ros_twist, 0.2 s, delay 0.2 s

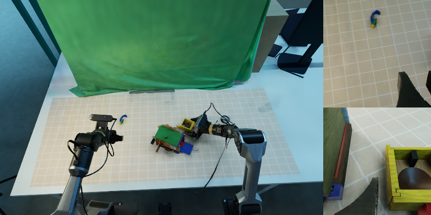R 433 -121 18, 42 75 -51, 87 -48 1, 85. L 277 259 253, 54 -8 -84, -14 -99 0, 27. Camera -112 33 1027, 56 0 -83, -2 -100 -2

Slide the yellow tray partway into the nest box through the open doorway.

right_twist: {linear: {x: 0.003, y: 0.000, z: 0.001}, angular: {x: -0.01, y: -0.02, z: 0.00}}
right_gripper: {position: 0.020}
left_twist: {linear: {x: 0.000, y: 0.000, z: 0.000}, angular: {x: 0.00, y: 0.00, z: 0.00}}
left_gripper: {position: 0.026}
